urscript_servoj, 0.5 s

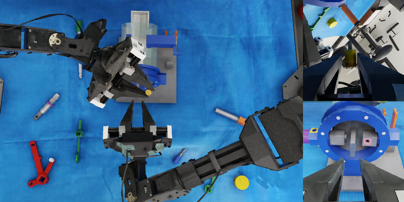R joints 26 50 -22 -65 103 125, -32 15 121, 96 3 -26, 3 -100 -1, 15. L joints 7 -1 31 -72 21 -50, -13 -5 203, -24 -79 -56, 55 -59 59, 12. Camera -168 -2 809, 21 -2 -98, 1 -100 2
servoj([0.4546, 0.8709, -0.3842, -1.1318, 1.7980, 2.1731]) # right
rq_move(189) # right
servoj([0.1235, -0.0188, 0.5401, -1.2567, 0.3620, -0.8650]) # left
rq_move(201) # left

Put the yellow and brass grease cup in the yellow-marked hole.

rq_move(192) # right
servoj([0.1406, -0.2005, 0.8074, -1.7907, 0.2634, -0.6842]) # left
rq_move(255) # left
